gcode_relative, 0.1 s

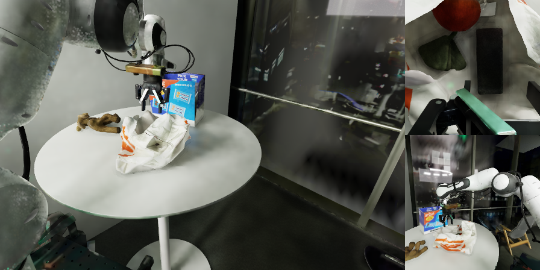R 656 186 140, -19 -2 -98, -14 99 1, 70. Camera -52 -331 460, 83 34 -44, 39 -92 4

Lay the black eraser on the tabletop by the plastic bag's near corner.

G91 G1 X-1.7 Y1.0 Z-14.1 A0.1 B0.0 C0.6 S70.1
